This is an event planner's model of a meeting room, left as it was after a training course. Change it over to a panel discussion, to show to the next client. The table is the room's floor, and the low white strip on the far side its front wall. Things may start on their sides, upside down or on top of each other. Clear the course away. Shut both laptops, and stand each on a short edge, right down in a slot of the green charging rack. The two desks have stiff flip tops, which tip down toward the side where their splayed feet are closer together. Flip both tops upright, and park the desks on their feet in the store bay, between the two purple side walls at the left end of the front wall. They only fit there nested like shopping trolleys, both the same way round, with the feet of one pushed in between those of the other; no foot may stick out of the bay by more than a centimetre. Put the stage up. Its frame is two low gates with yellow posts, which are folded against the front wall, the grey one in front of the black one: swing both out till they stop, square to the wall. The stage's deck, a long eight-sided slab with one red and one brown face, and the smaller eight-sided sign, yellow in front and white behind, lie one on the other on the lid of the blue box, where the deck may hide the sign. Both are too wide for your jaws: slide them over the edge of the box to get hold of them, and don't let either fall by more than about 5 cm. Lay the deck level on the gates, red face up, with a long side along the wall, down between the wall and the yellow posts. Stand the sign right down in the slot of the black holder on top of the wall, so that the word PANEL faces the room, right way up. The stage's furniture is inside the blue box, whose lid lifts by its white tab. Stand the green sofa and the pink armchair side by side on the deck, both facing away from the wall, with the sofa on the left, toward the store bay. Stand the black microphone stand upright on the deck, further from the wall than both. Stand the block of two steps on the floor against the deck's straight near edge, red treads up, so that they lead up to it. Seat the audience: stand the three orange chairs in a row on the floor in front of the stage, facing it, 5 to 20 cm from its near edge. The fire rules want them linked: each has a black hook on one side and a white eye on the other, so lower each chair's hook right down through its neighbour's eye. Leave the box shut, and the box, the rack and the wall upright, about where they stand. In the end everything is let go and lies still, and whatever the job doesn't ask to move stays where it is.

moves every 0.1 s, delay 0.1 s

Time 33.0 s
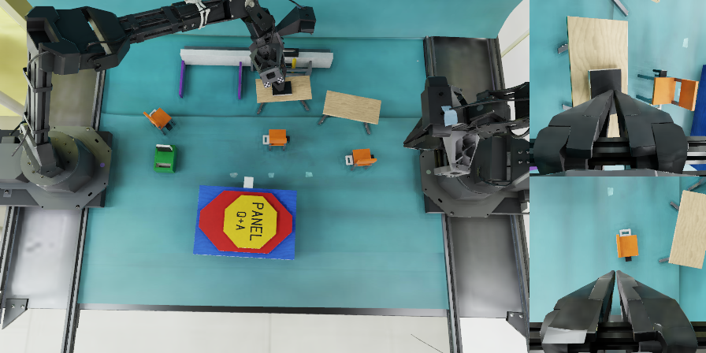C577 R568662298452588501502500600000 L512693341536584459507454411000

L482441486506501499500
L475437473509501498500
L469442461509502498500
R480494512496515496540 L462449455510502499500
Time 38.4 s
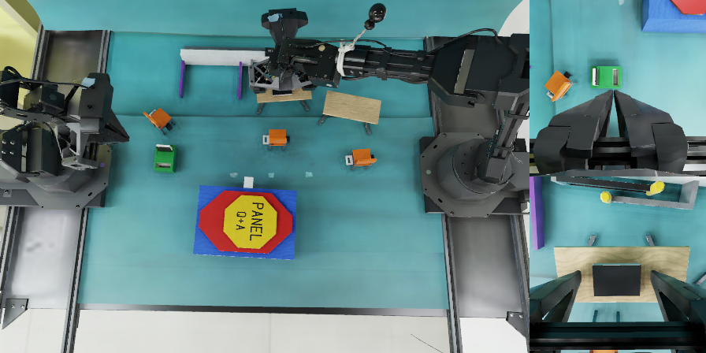C577 R511696345497598522600501508067 L438661300549587498498499400000

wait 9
R500502500500500500468
R501502499500501499468
R500501500500501500480
R500501499499501500491
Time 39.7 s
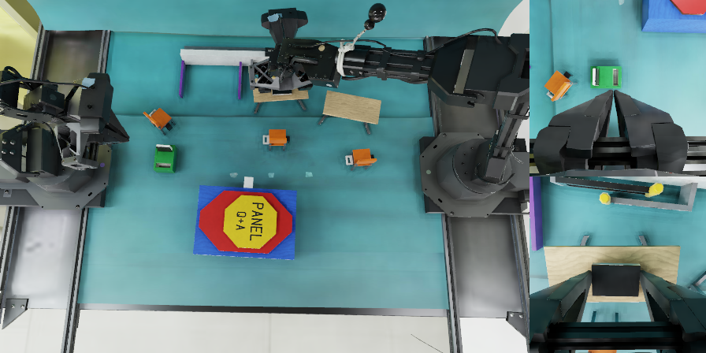C577 R511696345498597523600500508045 L438661300549587498498499400000

R499501499499501500491
R500501499500501500491
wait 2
R500488498
R500474498
R495456494500500505490
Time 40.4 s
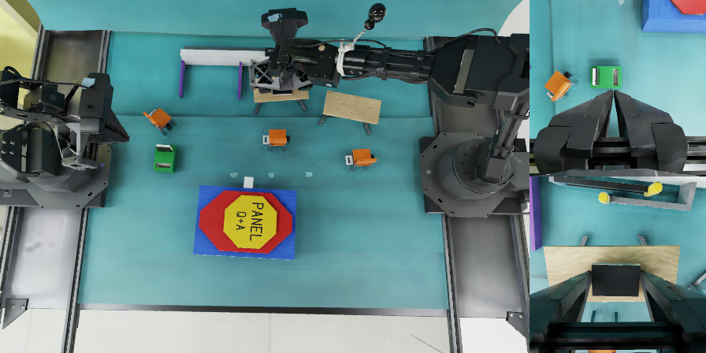C577 R513695345501598521600498507045 L438661300549587498498499400000

R487441490501499512490
R480427482501497519490 L521486507501497495540
R476421474501496524490 L542472514502494490540
R477419470501495526490 L556464519502491487540
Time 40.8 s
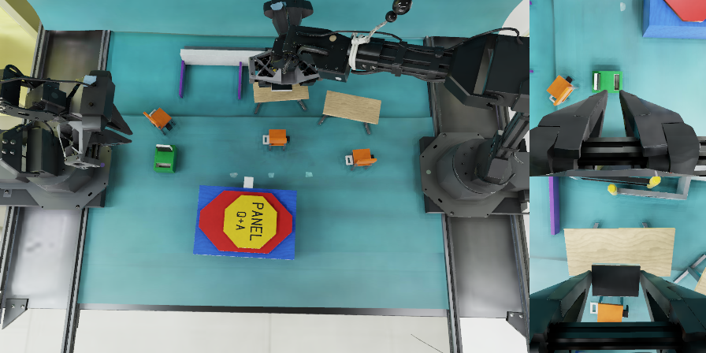C577 R509680340487597520599511508045 L444657301553585500500500400030

R480419468501495526490 L560461521502491486524
R486420467500496525490 L561462522503491485511
R491421466499496525490 L561461522503492484500
R496423466499495525490 L561462522503493484500
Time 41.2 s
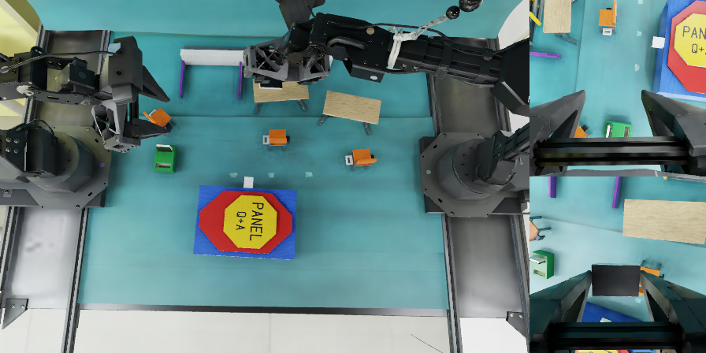C577 R503656330461590519592537513045 L466645308566575508511501401054

R501423466499495524490 L562461523502493483500
R502447476499497516490 L562462524502493483500
R501469487500498509490 L562462524502493483500
R501485496500500504490 L539473516502496488500
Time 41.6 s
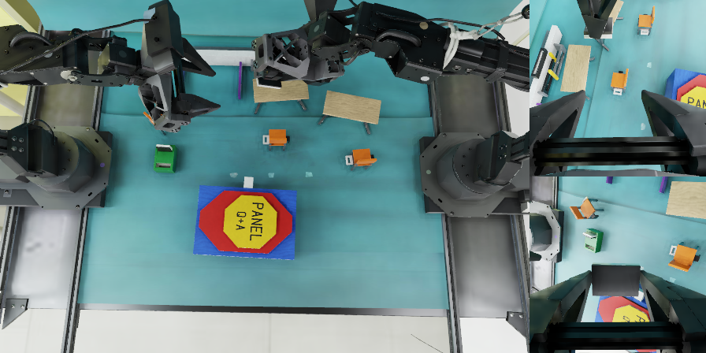C577 R502641322445582516583553516045 L489633315578561515518500402054

R501488497500500504490 L516485509501498493500
R500488497500500504490 L503491504501499497500
R501487498501500503490 L500492504
R501489498 L498493503
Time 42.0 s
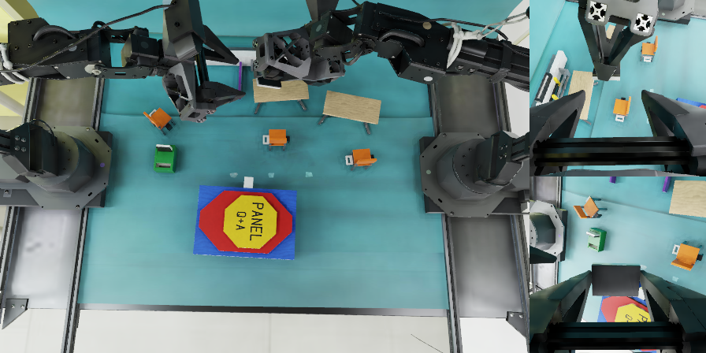C577 R502639322444581516583554516045 L493631316580558516519500402054

R500492498 L498494503
R499495498 L498494502
R499496500 L498495503
R499496501 L498496501
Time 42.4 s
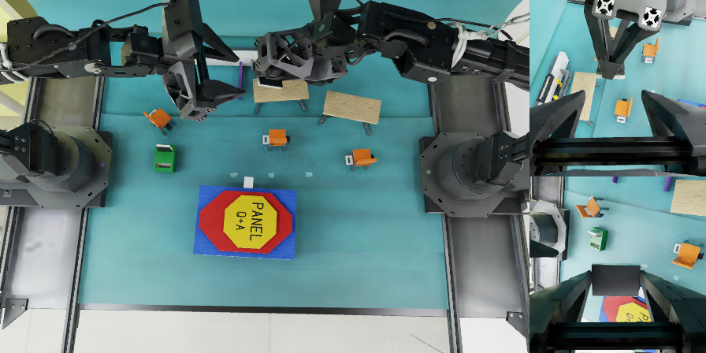C577 R503638321443581516582555516045 L493630317580557517520500402054

R499497500 L499497500
hold
hold
hold
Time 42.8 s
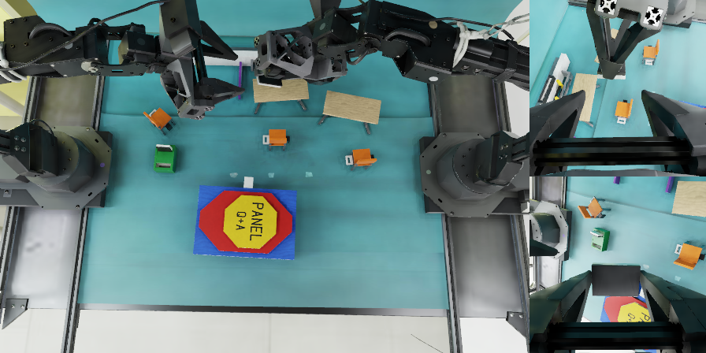C577 R502637321443580516582555516045 L493630317581557517520500402054

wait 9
L507508503499502499500
L512515506499503499500
L512517506499503500500
L513517504
L514515502499501501500
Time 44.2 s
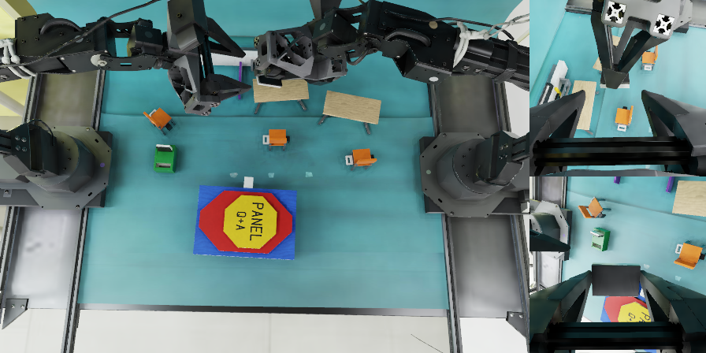C577 R502637321443580516582555516045 L496631319583555514517499401054

L514512501
L512507501
L510506501
L509506501
